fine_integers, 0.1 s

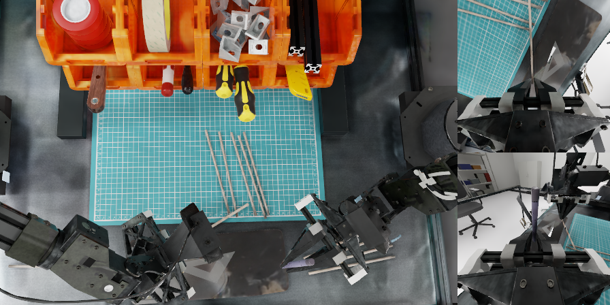R -222 -128 97, -54 82 -20, 84 54 -1, 7. L -198 71 45, 13 -24 -96, -88 -48 0, 3. Camera -167 8 791, 19 -5 -98, -3 -100 5
-22244,-12754,9718,-8821,-16005,-6999,730,-19824,7132,4452,25612,-15235,3561,333

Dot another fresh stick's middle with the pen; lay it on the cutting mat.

-22530,-13380,10698,-8469,-15845,-7055,0,-19272,5993,4787,27014,-13027,3752,0
